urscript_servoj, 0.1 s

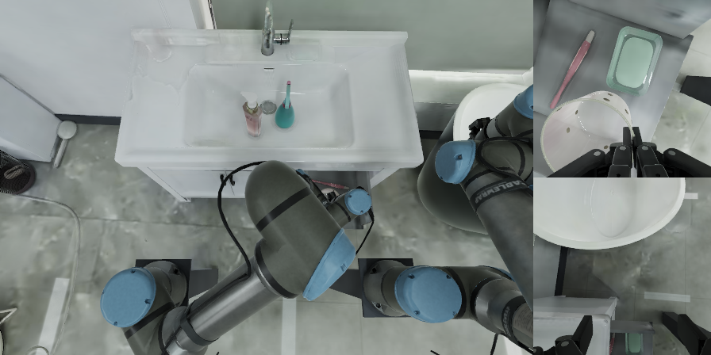R joints -90 -73 -130 -65 74 87, 338 -539 161, 1 -29 -96, -100 -4 0, 88. L joints -144 -148 -100 -19 95 15, 270 -239 -235, 10 -1 -100, -94 -34 -9, 4. Camera 62 37 884, 29 -1 -96, 0 -100 1
servoj([-1.5761, -1.2695, -2.2771, -1.1387, 1.2996, 1.5117]) # right
rq_move(0) # right
servoj([-2.5210, -2.5771, -1.7504, -0.3364, 1.6625, 0.2669]) # left
rq_move(242) # left

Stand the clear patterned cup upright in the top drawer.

servoj([-2.5205, -2.6287, -1.7310, -0.3038, 1.6617, 0.2682]) # left
rq_move(255) # left
